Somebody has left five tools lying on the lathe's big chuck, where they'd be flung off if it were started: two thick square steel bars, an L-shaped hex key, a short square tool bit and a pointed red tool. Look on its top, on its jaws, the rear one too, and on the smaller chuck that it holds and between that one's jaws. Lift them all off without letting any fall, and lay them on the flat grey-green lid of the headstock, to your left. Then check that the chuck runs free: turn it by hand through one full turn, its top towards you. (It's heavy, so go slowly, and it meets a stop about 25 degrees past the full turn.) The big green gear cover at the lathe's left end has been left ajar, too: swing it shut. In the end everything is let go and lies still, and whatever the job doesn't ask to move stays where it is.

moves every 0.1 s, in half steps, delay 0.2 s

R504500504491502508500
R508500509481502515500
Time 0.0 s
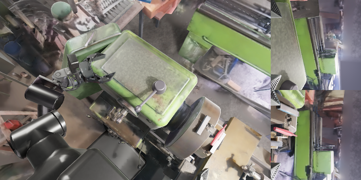C573 R589661217548526584587502450103e498681131 L480663337585528544546500411103e395685245

R518478516468502517500e732470492
R525472520457504524500e770362413
R532484509438506533500e778238359
R529486507422508546500e787144372
R530490502409514558500e780074425
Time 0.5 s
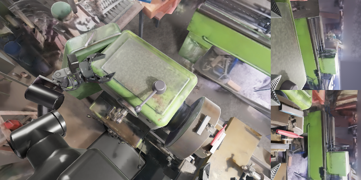C573 R592662223543544579586506450103e525670127 L480663337585528544546500411103e395685245

R537496498396520568500e754028503
R543496500396526566500e709042578
R539490519403524558500e662088652
R542490513417524542500e602174665
R549482506438522525500e552266653
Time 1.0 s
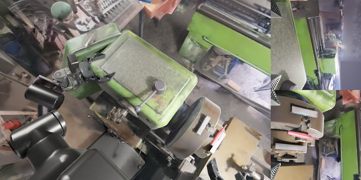C573 R592662225520582553585512449103e556623118 L480663337585528544546500411103e395685245

R540488503465514509500e518380597
R518502497487504499500
R500508494
hold
hold
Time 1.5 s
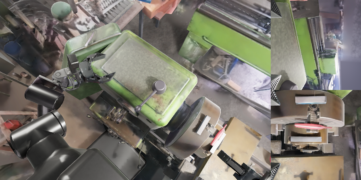C573 R598659226515595527578506438103e567588137 L480663337585528544546500411103e395685245

R487512523508500494460
R476524545516498485460
R455540578528496474460
R441550603538494467460
R429552595535492472473
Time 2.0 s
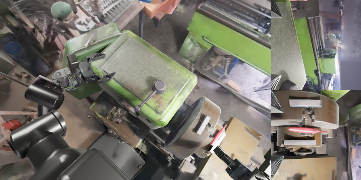C573 R596663236528588538578502438066e567593135 L480663337585528544546500411103e395685245

R434550580527494479484
R454542555519496485494
R460538536511496491500
R480524517505498497500
R487514502
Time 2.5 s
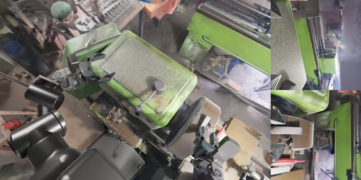C573 R585672256543568559581500441040e570600136 L480663337585528544546500411103e395685245

hold
hold
hold
R506510508
R514520518
R520530523
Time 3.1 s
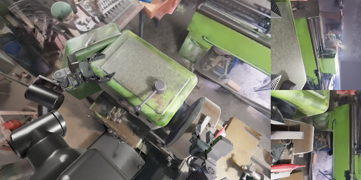C573 R584674257542568560582500442040e572600139 L480663337585528544546500411103e395685245

R521532524
R518528522500502500500
R515522519
R506512511
R503504505
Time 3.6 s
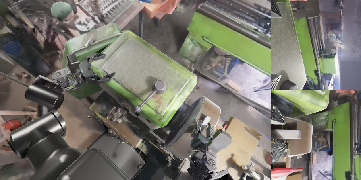C573 R588681262543568560581500442040e574600146 L480663337585528544546500411103e395685245

R502498504
R500498503
R500498503
R500498503
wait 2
R501498501500500500460
R501498501500500500460
R500500500500500500471
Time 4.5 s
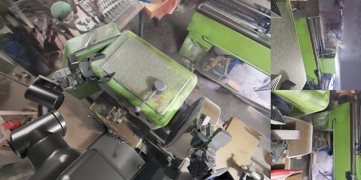C573 R589681263543568560581500442030e575600148 L480663337585528544546500411103e395685245

R500500500500500500481
R500500500500500500481
R500500500500500500481
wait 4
R500482500
R499464501
R483458519500500500490
R469464534
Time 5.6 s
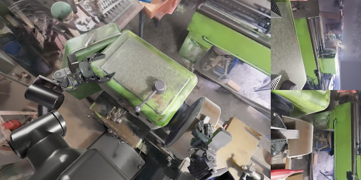C573 R588680262542569559581500442020e575598151 L480663337585528544546500411103e395685245

R434488562497502500490
R408512579495504503490
R388526590493500505490
R391528590492502506490
R396524587495502506490
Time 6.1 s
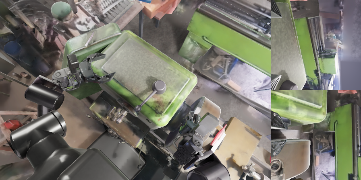C573 R571678277543572554579500438020e575594171 L480663337585528544546500411103e395685245

R402520584496502504490
R426530562
R446538549497500503490
R477544520
R492538509e501538517
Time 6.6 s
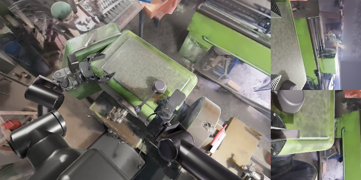C573 R550686295541577550577500437020e570598199 L480663337585528544546500411103e395685245

R501522501e506528502
R501510499
R504498501
R504496501
R504496501
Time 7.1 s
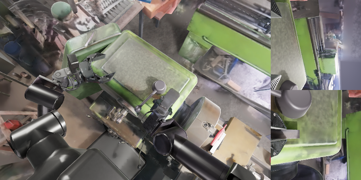C573 R549691296541577549577500437020e570603203 L480663337585528544546500411103e395685245

R504498501
R503498500
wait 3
R500498500500500500520
R500496500500500500520
R500496500500500500517
R501500499500500500507
hold
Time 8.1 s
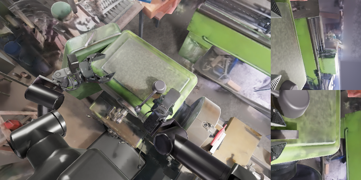C573 R549690296541577550577500436037e570603203 L480663337585528544546500411103e395685245

hold
hold
R500482500
R501464499
R512442492
R523432480
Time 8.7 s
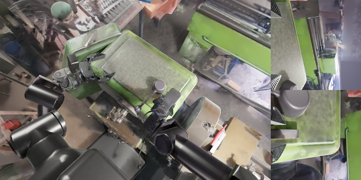C573 R549687296541577549577500436038e571601199 L480663337585528544546500411103e395685245

R554446451
R577468429501502499500
R595490408
R598494402500504500500
R602496398
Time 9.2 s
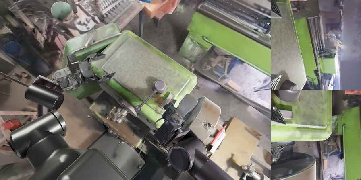C573 R564677282541577550577500437038e574595179 L480663337585528544546500411103e395685245

R599494401e497524356
R600494402e485534361
R599494403501506501500
R590494417503506500500
R577494429
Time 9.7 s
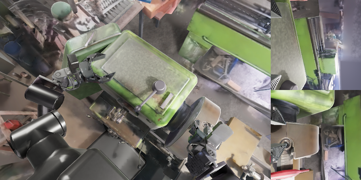C573 R588677256541577548576499435038e574600147 L480663337585528544546500411103e395685245

R555496447
R542494462500504500500
R520496483
R508498497
hold
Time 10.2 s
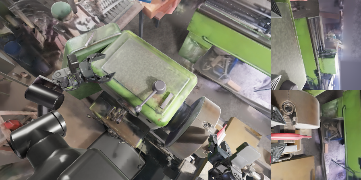C573 R601676244543577548575500434038e569606132 L480663337585528544546500411103e395685245

hold
R509512508
R515522513
R517534517
R518540519
R515536516
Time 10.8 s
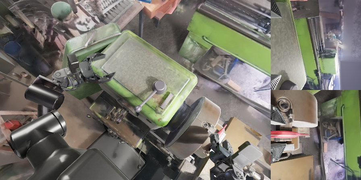C573 R604678247543576549575500434038e570605134 L480663337585528544546500411103e395685245

R512532511
R506520505
R500510500
R499504501
hold
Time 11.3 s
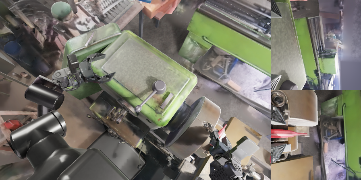C573 R607684249543576548575500434038e572605138 L480663337585528544546500411103e395685245

hold
R499502501500502500462
R499502501500502500462
R497502500500500500473
R499500499500500500484
R499502499499500501483
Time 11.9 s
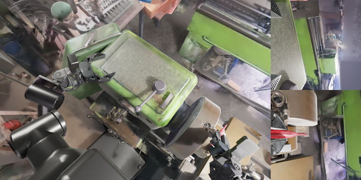C573 R607684250543576548574500433018e573604139 L480663337585528544546500411103e395685245

R499500499499500501483
hold
hold
hold
hold
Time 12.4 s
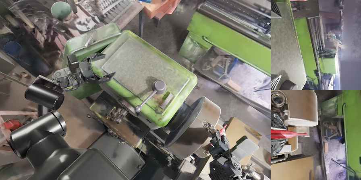C573 R606684250543577548575500433018e573604139 L480663337585528544546500411103e395685245

R500484500
R500468500
R490454518503498497490
R476450533503496497490
R443464559501490499490
R420472581503484497490
R403482591501482499490
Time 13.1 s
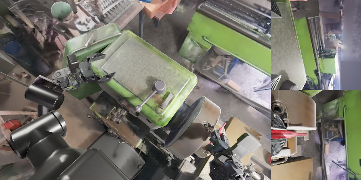C573 R600677255541577548576500435018e573600144 L480663337585528544546500411103e395685245

R402486589500484500490
R402486592501482499490
R401486591501482499490
R401486591500482500490
R401484594503482500490
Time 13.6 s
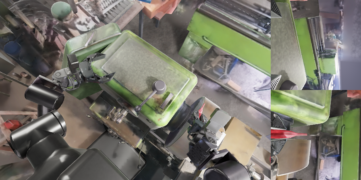C573 R575673277533577554585500448018e575592165 L480663337585528544546500411103e395685245

R404484594503484500490
R402486592501484499490
R404482594501484499490
R401482594503484500490
R401482594503484500490
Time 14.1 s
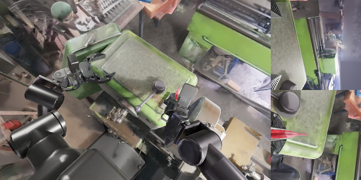C573 R550670300525577558592499461018e570588191 L480663337585528544546500411103e395685245

R399486592501484501490
R405498589501482501490e456522586
R409510585503482500490e455534581
R426544565501486501490
R441570549501488501490
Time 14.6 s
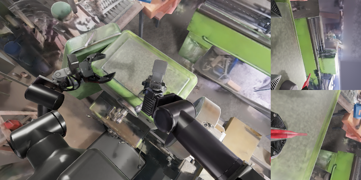C573 R526669322516577562597499476018e559591212 L480663337585528544546500411103e395685245

R472586526499492501490
R486588509499494501490e504578520
R499568504e513574506
R494554498
R500520503
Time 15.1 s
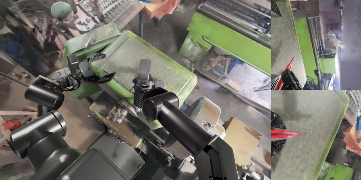C573 R518688329511577563599499484018e555602222 L480663337585528544546500411103e395685245

R502504504
R502498504
R499498504
R499496504
R500498503
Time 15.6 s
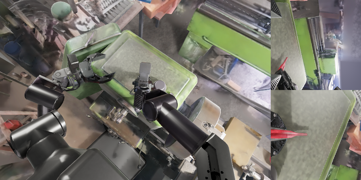C573 R518691329511577563599500483018e556607223 L480663337585528544546500411103e395685245

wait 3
R500496500500500500518
R500496500500500500518
R500496500500500500515
R500496500500500500507e505510497
Re505510497
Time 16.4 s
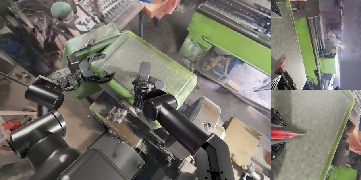C573 R518691329511577563599500483033e556608223 L480663337585528544546500411103e395685245

hold
R504502498
R504500498
hold
hold
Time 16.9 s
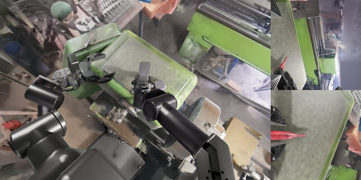C573 R518690329511577563599500483035e556608222 L480663337585528544546500411103e395685245

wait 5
R500478500
R501454499
R508414494503504500500
R518392486504508498500e521464470
R535404467505508497500e537476452
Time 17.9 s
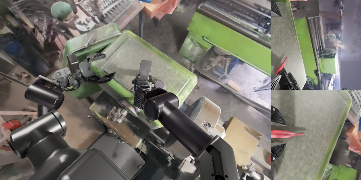C573 R519682328512577562598500482035e558605219 L480663337585528544546500411103e395685245

R546428448506510500500
R568466424504512498500
R580486413507512498500
R586506403504514498500
R586514400504514498500
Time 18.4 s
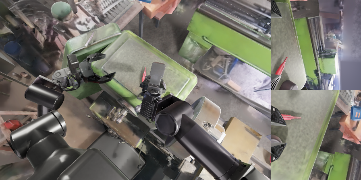C573 R533667313520574565596499472035e568601202 L480663337585528544546500411103e395685245

R586518400503512500500
R587518398503514500500
R586516400503514500500
R582518399503514500500
R583516400503514500500
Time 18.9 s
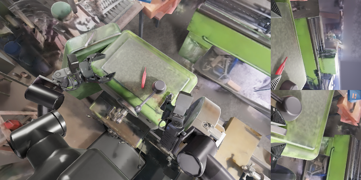C573 R556670288529571565592498460035e577605172 L480663337585528544546500411103e395685245

R583516400504512501500
R586514400506512500500
R587514398504514498500
R586514400503516500500
R586512403503516500500
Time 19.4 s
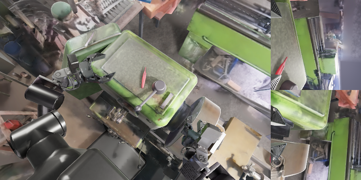C573 R579673262538567564587498450035e573611141 L480663337585528544546500411103e395685245

R585512404504514498500
R586512403506514500500
R574532416506514500500
R561548431504512498500
R531574456500508503500
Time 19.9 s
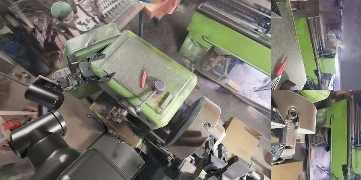C573 R601677239547563561580498440035e561618118 L480663337585528544546500411103e395685245

R518584473500508503500
R499574489
R490560496
R493530502
R496512502
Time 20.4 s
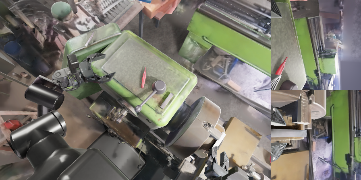C573 R606693232550563559577499436035e557620115 L480663337585528544546500411103e395685245

R499502504
R497502503
R497500503
R497500503
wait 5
R508510509
R514520518
R517530520
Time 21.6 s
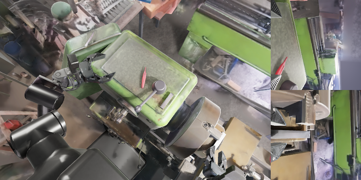C573 R606695233549563560577500437035e559620117 L480663337585528544546500411103e395685245

R520532520
R518530519
R514526515
R507516507
R500506500
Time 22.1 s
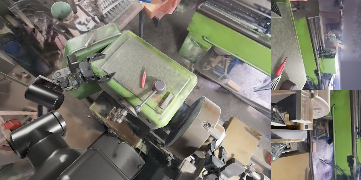C573 R611701239549563560577500437035e565620124 L480663337585528544546500411103e395685245

hold
hold
R500502500500500500465
R500502500500500500465
R499500499500500500476
